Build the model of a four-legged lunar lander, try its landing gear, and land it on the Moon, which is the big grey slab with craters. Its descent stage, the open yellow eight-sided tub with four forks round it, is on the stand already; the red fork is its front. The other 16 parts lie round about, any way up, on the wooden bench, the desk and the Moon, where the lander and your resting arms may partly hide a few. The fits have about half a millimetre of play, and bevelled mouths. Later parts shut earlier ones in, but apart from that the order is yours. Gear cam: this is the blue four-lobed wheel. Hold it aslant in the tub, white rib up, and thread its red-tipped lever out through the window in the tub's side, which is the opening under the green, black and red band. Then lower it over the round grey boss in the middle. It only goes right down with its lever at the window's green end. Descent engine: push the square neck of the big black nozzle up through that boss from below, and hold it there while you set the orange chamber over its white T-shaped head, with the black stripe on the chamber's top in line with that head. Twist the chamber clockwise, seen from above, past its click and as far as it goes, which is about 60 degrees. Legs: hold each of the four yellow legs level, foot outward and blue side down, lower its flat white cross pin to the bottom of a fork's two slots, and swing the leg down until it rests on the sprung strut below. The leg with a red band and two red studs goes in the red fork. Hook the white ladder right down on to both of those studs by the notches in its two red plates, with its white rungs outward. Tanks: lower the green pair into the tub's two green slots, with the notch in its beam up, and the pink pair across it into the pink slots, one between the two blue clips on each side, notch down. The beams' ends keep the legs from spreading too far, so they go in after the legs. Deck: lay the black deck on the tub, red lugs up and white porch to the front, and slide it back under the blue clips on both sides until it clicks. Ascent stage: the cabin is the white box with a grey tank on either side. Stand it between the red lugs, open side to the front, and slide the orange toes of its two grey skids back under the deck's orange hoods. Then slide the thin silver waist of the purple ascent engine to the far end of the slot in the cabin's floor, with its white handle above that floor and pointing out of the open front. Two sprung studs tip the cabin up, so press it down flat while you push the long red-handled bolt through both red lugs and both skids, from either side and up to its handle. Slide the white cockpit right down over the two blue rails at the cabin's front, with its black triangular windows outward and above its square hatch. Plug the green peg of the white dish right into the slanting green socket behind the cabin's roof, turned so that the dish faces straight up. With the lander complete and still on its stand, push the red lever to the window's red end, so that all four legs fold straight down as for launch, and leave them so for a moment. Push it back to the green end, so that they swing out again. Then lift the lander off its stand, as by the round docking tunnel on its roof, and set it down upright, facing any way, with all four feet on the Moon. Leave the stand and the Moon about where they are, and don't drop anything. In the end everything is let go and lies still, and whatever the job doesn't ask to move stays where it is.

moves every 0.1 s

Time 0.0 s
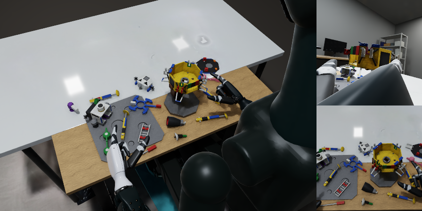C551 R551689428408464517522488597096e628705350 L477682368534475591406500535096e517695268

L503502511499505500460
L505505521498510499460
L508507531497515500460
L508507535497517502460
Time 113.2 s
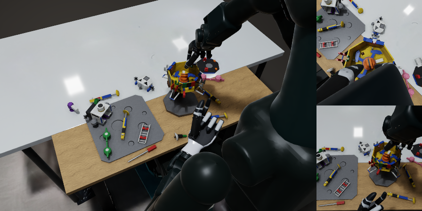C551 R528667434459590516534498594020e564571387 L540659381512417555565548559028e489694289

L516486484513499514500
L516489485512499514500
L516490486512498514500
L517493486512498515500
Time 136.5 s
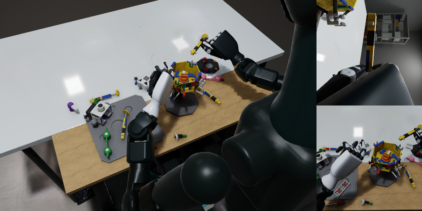C551 R546669470414515549486401506011e639678405 L503654418501490600579439493026e487693312

R509516499502502498495e498519482
R505518497
R500516495499500499495
R500510496
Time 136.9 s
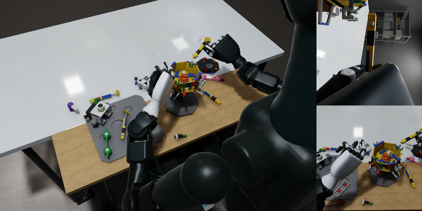C551 R549674470416516551484401505011e639682400 L503654418501490600579439493026e487693312

R499508497e492514487
R499509497e490516485
R497513495
R495513494
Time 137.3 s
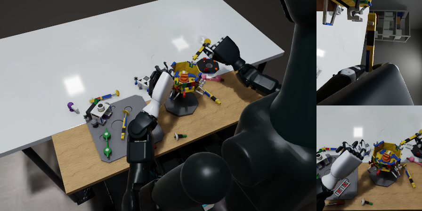C551 R549676470416516552485401505011e636686397 L503654418501490600579439493026e487693312

R497506497
R498502498e497504496
R499501498e497504496
R499502499
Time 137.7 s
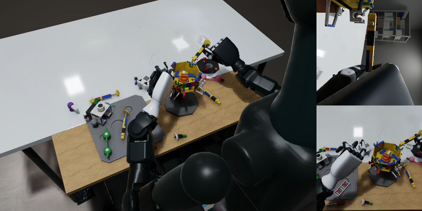C551 R548677470416516552485401505011e635687396 L503654418501490600579439493026e487693312

R499502498
hold
hold
hold
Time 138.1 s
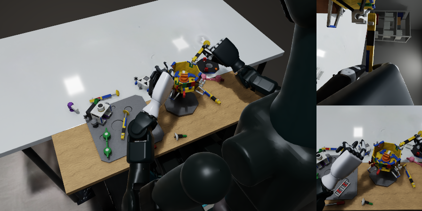C551 R548677469416516551484401505011e635687396 L503654418501490600579439493026e487693312

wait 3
R499500499
R497501497
R497502496499500499495
R497503496
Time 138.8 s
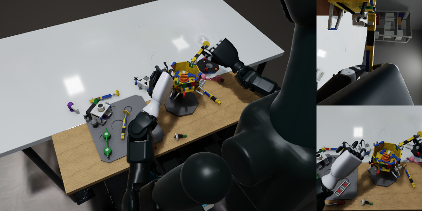C551 R548678468416517551484402505011e635688395 L503654418501490600579439493026e487693312

R499501497e495506493
R499501499e495506494
R499502499
R498502498
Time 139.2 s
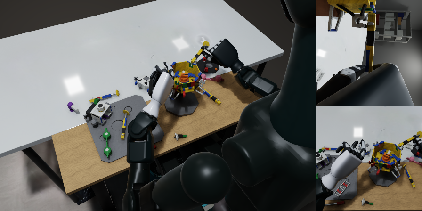C551 R547678468416517551484402505011e634689394 L503654418501490600579439493026e487693312

hold
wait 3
R500503499
R499506498499500500495
R499505498
